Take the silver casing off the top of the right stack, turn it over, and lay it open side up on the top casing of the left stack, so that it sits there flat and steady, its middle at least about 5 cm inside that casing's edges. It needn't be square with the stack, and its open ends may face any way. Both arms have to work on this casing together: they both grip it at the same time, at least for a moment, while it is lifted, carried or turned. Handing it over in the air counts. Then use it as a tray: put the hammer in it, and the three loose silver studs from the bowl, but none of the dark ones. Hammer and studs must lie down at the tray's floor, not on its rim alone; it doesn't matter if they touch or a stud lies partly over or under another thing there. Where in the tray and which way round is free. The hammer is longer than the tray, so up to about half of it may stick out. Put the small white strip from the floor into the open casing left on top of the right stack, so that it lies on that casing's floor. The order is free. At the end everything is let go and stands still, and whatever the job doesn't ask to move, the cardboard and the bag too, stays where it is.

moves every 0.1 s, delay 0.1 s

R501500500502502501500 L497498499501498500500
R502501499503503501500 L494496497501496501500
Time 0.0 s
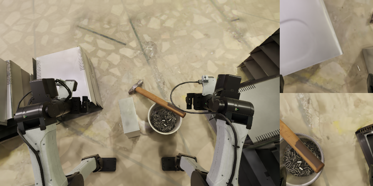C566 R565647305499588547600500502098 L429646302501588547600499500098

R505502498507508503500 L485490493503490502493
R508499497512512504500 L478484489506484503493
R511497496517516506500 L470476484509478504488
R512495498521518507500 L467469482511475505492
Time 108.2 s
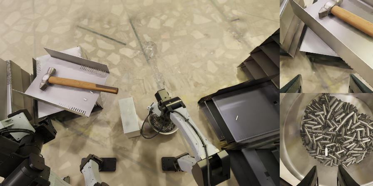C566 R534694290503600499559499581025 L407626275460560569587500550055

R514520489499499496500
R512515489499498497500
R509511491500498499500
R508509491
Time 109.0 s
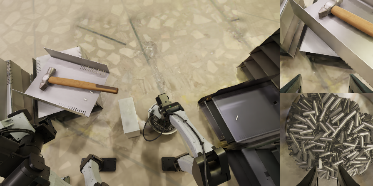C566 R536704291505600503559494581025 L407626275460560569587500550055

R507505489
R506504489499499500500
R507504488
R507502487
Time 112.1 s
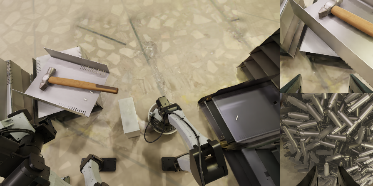C566 R538711287508599494558500582025 L407626275460560569587500550055

hold
R500499500
hold
R499500499500500500476
R500501499499500500476
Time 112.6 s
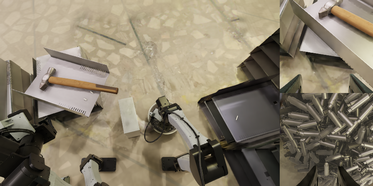C566 R539711287509599494558500582017 L407626275460560569587500550055

R500501499499500500491
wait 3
R500497499
R500493499
R496480501500499501498
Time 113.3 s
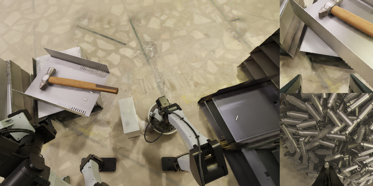C566 R539711287509599494558500582003 L407626275460560569587500550055

R491467505502499504498
R481450510505499508498
R474441510506498511498
R467435508506497514498
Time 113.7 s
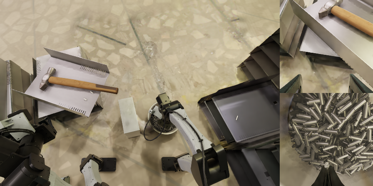C566 R537704288507600496558499582003 L407626275460560569587500550055

R464434505505497516498
R461434504505497517498
R459435504505498517498
R455438504505498517498
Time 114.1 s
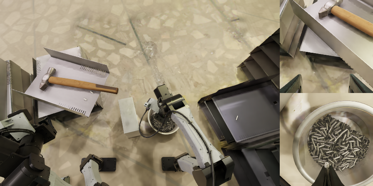C566 R525680294491599508553498585003 L407626275460560569587500550055

R451441506504498518498
R448450506503497517498
R445457508503497517498
R448467506502498515498
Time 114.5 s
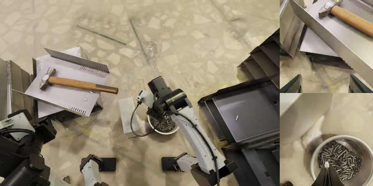C566 R513662297476596515549499587003 L407626275460560569587500550055

R451473506502499514498
R452478507503500513498
R451481509504500514498
R447482511505500514498
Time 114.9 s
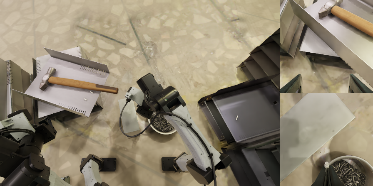C566 R498653297464592516545502589004 L407626275460560569587500550055

R445482513506500515498
R442483514507500515498
R442485514507500515498
R441487514508500515498
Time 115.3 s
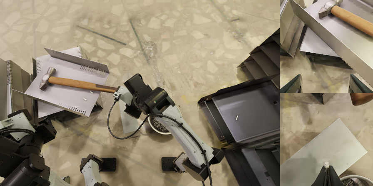C566 R484651298456588518542502590004 L407626275460560569587500550055

R441487515508500515498
R441488515509500515498
R441489517509501515498
R440490517509501516498
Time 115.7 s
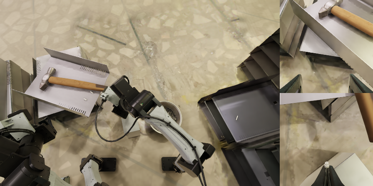C566 R470651298448583520539502592004 L407626275460560569587500550055

R440490518509501516498
R439490518509500516498
R439490518509500517498
R439490518509499518498
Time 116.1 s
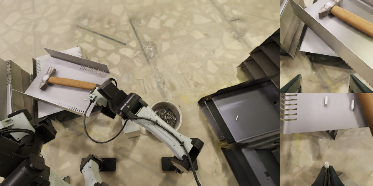C566 R457653300442578522537501593004 L407626275460560569587500550055

R440489518509498518498
R441490519508498518498
R441490519507497518498
R445491518506497517498
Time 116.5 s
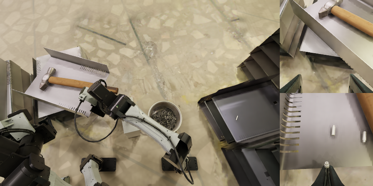C566 R441657303433570525534500594004 L407626275460560569587500550055

R448492516505498516498
R453494513505498513498
R457496512504499511498
R464496509503499510498
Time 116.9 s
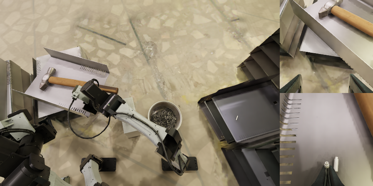C566 R431660307429565525533500594003 L407626275460560569587500550055

R471498508502500508498
R479498506501500506514
R482498504501500505500
R488497502500500505513
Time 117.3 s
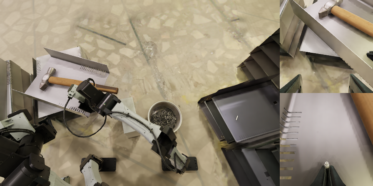C566 R425660309426562526532499595005 L407626275460560569587500550055

R492495500500500505500
R501490497500500504500
R509484494500500504500
R522472490499500502506
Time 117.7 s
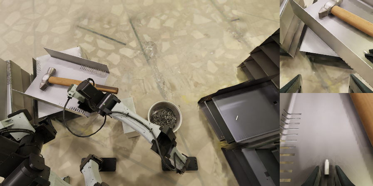C566 R424660309425561526532499595018 L407626275460560569587500550055

R532461487499500501506
R535450485499500499518
R538444487500500498515
R530449491500500498510
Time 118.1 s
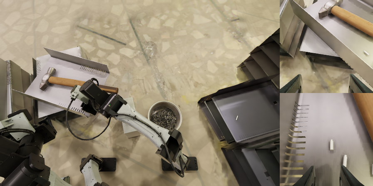C566 R433653305428565524532501595034 L407626275460560569587500550055

R524461492
R516479494
R508491496
R503491499
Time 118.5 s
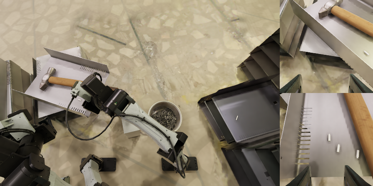C566 R440643303430567524532500595040 L407626275460560569587500550055

R500487501502499503500
R498485502502499504500
R497483502503499505500
R496487503502500505500
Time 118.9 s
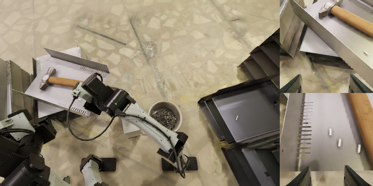C566 R441644302432570522532501595040 L407626275460560569587500550055

R496494503501500503500
R496495503
R497495502
R497496502
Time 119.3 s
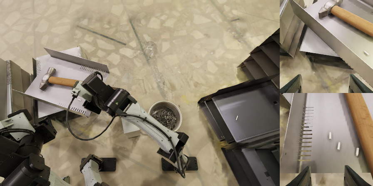C566 R441641302430568523531501595040 L407626275460560569587500550055

R498499502
hold
R499502501
R499503501
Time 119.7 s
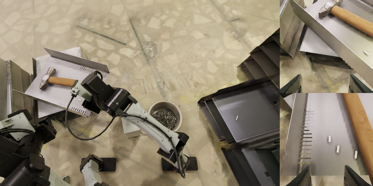C566 R441640302429566523531500595040 L407626275460560569587500550055

R500503500
R500504500
R500505500
R500505500
R500505500
R500504500
R500504500
R500504500
R500504500
R500504500
R500504500
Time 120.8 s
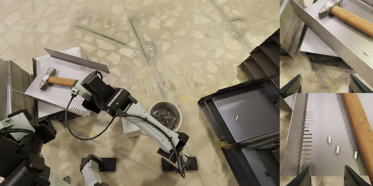C566 R440639302429566524531500595040 L407626275460560569587500550055

R500503500
hold
hold
hold
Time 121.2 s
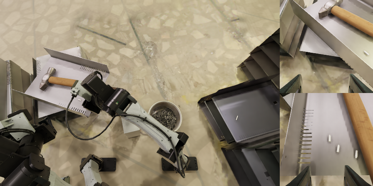C566 R440640302429567523531500595040 L407626275460560569587500550055

hold
hold
hold
hold
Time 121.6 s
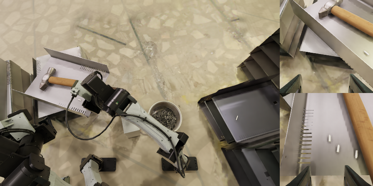C566 R440640302429567523531500595040 L407626275460560569587500550055

hold
hold
hold
hold
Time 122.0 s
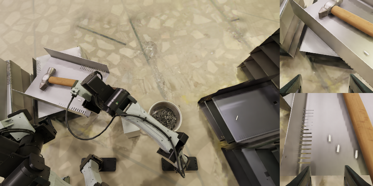C566 R440640302429567523531500595040 L407626275460560569587500550055

hold
hold
hold
hold
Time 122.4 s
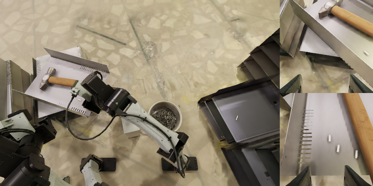C566 R440640302429567523531500595040 L407626275460560569587500550055

done
